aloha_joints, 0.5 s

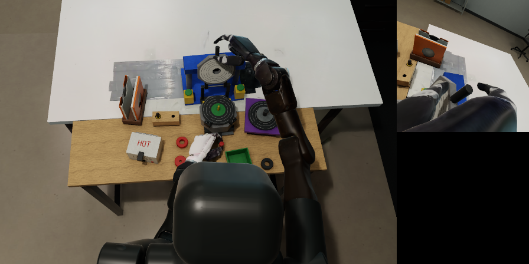R joints -75 -16 21 46 -15 7 26, 659 11 289, 18 87 -45, 90 4 42, 39, tips -19 79 183, -20 134 191, -27 87 128, -44 92 126, -64 97 121. L joints -13 -12 -13 -8 67 18 -31, 436 -34 26, 21 -71 -67, 97 6 24, 18, tips -2 105 163, -4 149 168, 13 111 115, 30 104 112, 46 110 111. Camera -16 42 1180, 40 1 -92, 5 -100 1
[-0.220, -0.216, -0.221, -0.136, 1.172, 0.306, -0.537, 0.20, -0.002, 0.105, 0.163, -0.004, 0.149, 0.168, 0.013, 0.111, 0.115, 0.030, 0.104, 0.112, 0.046, 0.110, 0.111, -1.313, -0.275, 0.368, 0.809, -0.267, 0.115, 0.460, 0.38, -0.019, 0.079, 0.183, -0.020, 0.134, 0.191, -0.027, 0.087, 0.128, -0.044, 0.092, 0.126, -0.064, 0.097, 0.121]

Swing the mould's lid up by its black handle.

[-0.216, -0.218, -0.227, -0.139, 1.174, 0.308, -0.536, 0.38, -0.002, 0.102, 0.163, -0.004, 0.154, 0.169, 0.013, 0.111, 0.115, 0.030, 0.104, 0.112, 0.046, 0.110, 0.111, -1.310, -0.275, 0.366, 0.808, -0.267, 0.116, 0.463, 0.37, -0.019, 0.079, 0.183, -0.020, 0.134, 0.191, -0.027, 0.087, 0.128, -0.044, 0.092, 0.126, -0.064, 0.097, 0.121]
